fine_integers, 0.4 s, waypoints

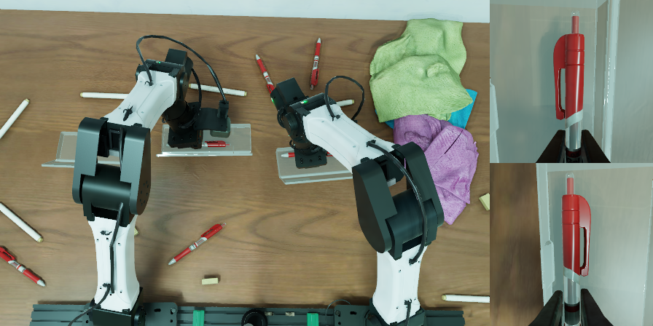R 372 -130 23, 11 -26 -96, -99 -10 -9, 11. L 388 137 25, -14 -26 -95, -99 -2 15, 11. Camera 37 40 930, 32 -2 -95, 1 -100 2
37164,-12985,2344,22155,-20197,3901,1073,38846,13696,2455,20502,-19752,1123,1083

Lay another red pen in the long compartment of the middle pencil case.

37368,-12731,2133,22270,-20075,3851,0,38852,13878,2147,20587,-19793,875,0
